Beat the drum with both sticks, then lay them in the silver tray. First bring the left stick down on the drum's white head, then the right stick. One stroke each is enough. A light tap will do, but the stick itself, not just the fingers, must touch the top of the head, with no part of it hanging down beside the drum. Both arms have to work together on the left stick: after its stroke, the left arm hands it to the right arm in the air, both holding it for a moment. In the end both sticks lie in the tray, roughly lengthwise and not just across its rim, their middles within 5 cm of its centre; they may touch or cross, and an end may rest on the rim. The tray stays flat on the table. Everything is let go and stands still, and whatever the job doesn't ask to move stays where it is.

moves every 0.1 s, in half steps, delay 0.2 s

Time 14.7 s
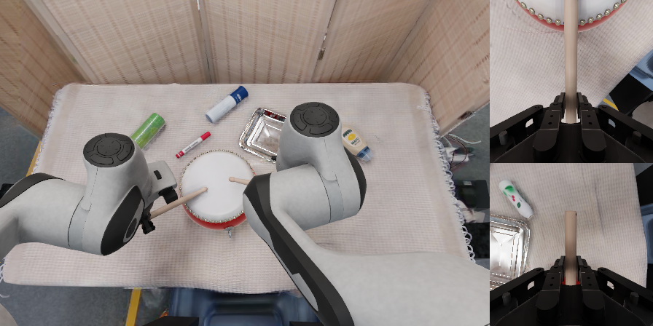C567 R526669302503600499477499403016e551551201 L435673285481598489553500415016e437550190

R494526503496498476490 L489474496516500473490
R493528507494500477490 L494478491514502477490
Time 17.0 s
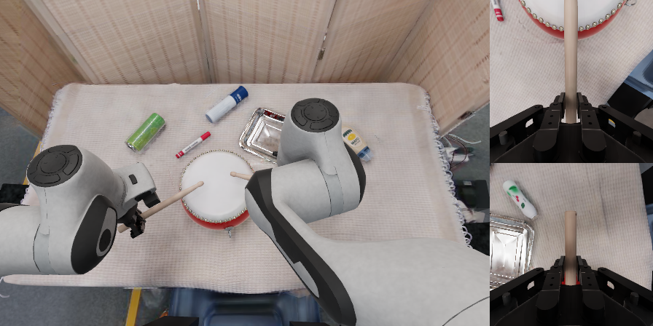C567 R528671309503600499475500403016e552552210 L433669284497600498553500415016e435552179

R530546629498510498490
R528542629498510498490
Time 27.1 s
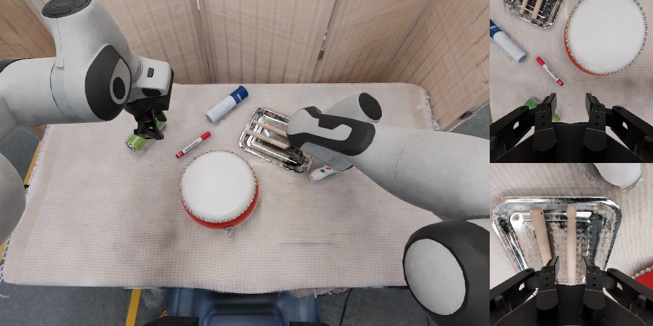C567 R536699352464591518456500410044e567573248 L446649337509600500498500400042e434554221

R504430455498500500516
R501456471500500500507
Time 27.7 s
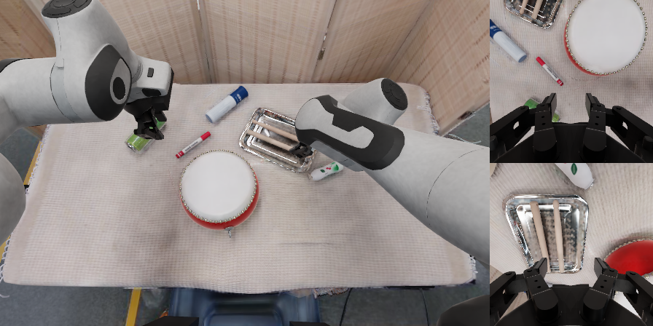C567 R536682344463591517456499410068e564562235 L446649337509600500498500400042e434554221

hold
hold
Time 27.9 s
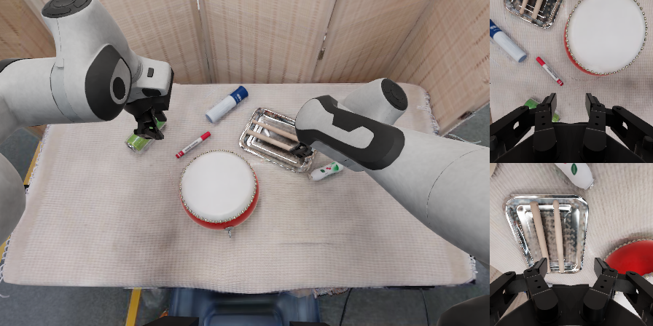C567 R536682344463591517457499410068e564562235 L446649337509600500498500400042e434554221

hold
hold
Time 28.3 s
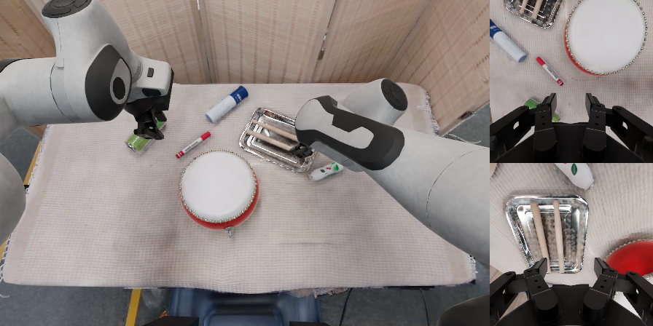C567 R536682344463591518456500410068e564562235 L446649337509600500498500400042e434554221

hold
hold
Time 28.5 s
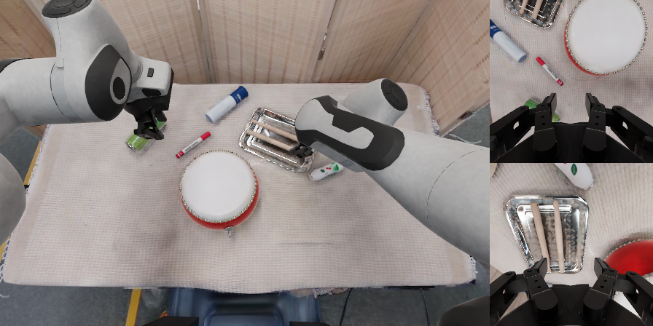C567 R536682344463591518456500410068e564562235 L446649337509600500498500400042e434554221

hold
hold
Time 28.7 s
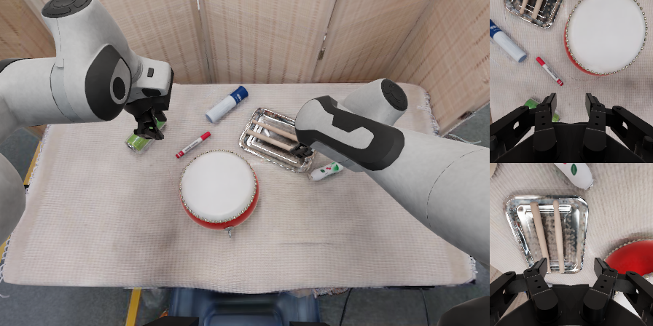C567 R536682344463591518456500410068e564562235 L446649337509600500498500400042e434554221

hold
hold
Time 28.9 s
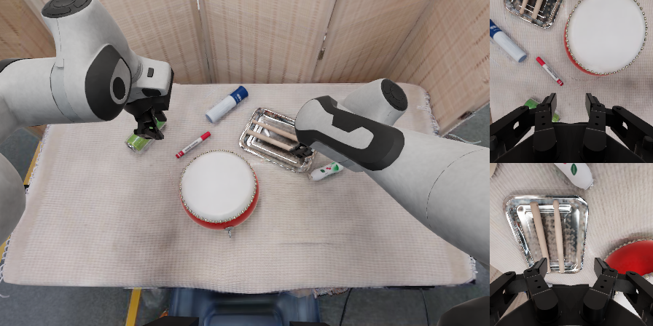C567 R536682344463591518456500410068e564562235 L446649337509600500498500400042e434554221

hold
hold
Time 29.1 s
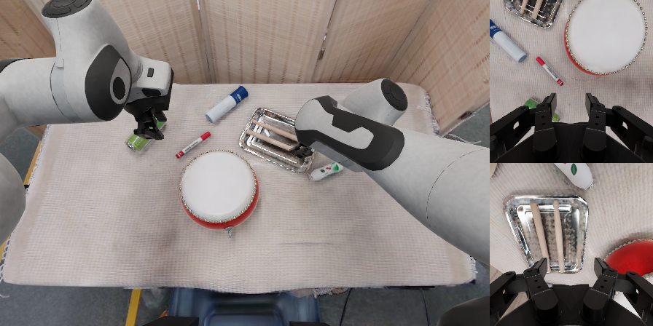C567 R536682344463591518456500410068e564562235 L446649337509600500498500400042e434554221

done
